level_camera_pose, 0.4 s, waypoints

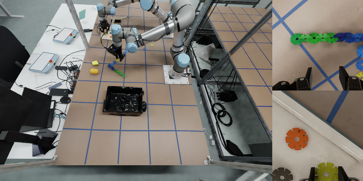R -348 975 1365, 1 100 0, -87 1 -49, 38. L -126 843 799, 0 100 0, -81 0 58, 44. Camera 1018, 4 88 48, 100 -5 0
R413744591501600500413501451038 L468711450500600500419500558044

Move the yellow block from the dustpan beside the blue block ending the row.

R413741591500600500413500451036
